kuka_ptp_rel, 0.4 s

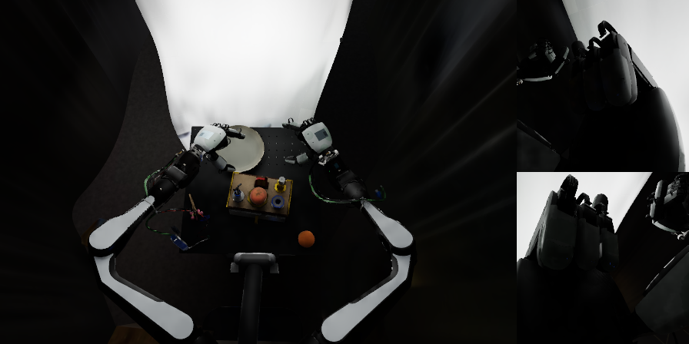R joints -35 -74 94 -4 50 -25, 583 -88 151, 4 95 -30, -86 -12 -49, 96, tips 36 132 69, 38 10 82, 23 76 1, 39 72 -12, 53 71 -25. L joints 27 -64 80 4 -26 22, 545 90 140, -12 -92 -38, 94 -23 26, 94, tips 28 -133 77, 31 -13 89, 15 -76 10, 30 -76 -4, 44 -76 -15. Camera 64 6 1184, 37 0 -93, 3 -100 1

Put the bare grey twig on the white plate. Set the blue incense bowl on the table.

R: PTP_REL {A1 2.97, A2 5.89, A3 -6.47, A4 -13.54, A5 1.67, A6 -4.01}
R: GRIP(90.1)
L: PTP_REL {A1 -1.46, A2 2.19, A3 0.47, A4 19.87, A5 -1.74, A6 -14.68}
L: GRIP(81.4)
L: SET_thumb({thumb_x 0.4, thumb_y 1.4, thumb_z 0.2})
L: SET_index({index_x 0.3, index_y -1.3, index_z 0.0})
